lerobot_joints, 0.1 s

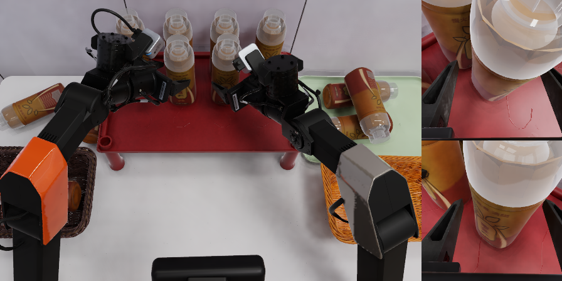R joints 27 118 -96 -1 8 -6, 498 -55 203, 74 54 -40, 59 -80 3, 79. L joints -23 123 -118 25 -18 5, 501 68 207, 60 -59 -53, -65 -75 11, 78. Camera -3 -1 862, 46 -1 -89, -1 -100 1
{"right_j1.pos": 26.8, "right_j2.pos": 117.6, "right_j3.pos": -95.6, "right_j4.pos": -0.7, "right_j5.pos": 7.8, "right_j6.pos": -6.2, "right_grip.pos": 81, "left_j1.pos": -22.9, "left_j2.pos": 122.8, "left_j3.pos": -118.3, "left_j4.pos": 25.5, "left_j5.pos": -18.4, "left_j6.pos": 4.9, "left_grip.pos": 80}

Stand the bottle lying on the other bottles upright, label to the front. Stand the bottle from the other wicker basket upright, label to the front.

{"right_j1.pos": 25.5, "right_j2.pos": 112.1, "right_j3.pos": -98.3, "right_j4.pos": 16.9, "right_j5.pos": 3.0, "right_j6.pos": -11.0, "right_grip.pos": 82, "left_j1.pos": -17.9, "left_j2.pos": 115.8, "left_j3.pos": -114.4, "left_j4.pos": 37.9, "left_j5.pos": -20.9, "left_j6.pos": -3.9, "left_grip.pos": 81}
